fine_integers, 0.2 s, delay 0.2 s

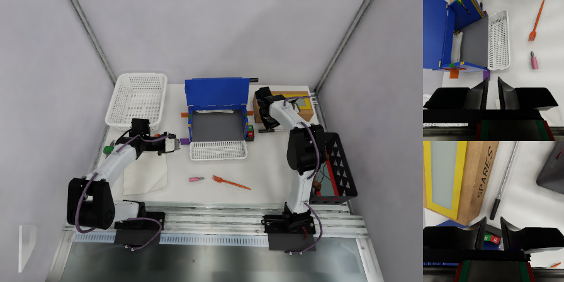R 445 -261 88, 34 -47 -81, -92 -34 -18, 34. L 290 162 137, 27 -83 -48, -91 -6 -41, 20. Camera -171 2 960, 51 2 -86, 3 -100 0
44455,-26083,8814,22695,-16778,8643,3361,28993,16154,13732,15596,-18503,13251,2003

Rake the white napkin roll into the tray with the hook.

44777,-28153,8476,20114,-18409,8233,3394,28982,16131,13746,15571,-18499,13266,2014
